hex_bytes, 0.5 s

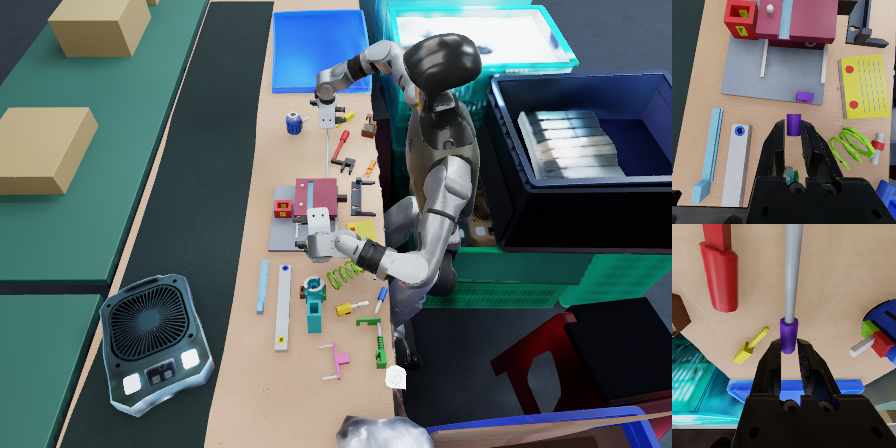R -22 915 1132, 0 97 26, -100 0 1, 16. L -39 877 611, -9 84 54, 99 3 11, 15. Camera 948, 0 79 61, 100 0 0

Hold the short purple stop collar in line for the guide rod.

7FD7FC7FF800800800FFF94D88284A8118B9877FFF
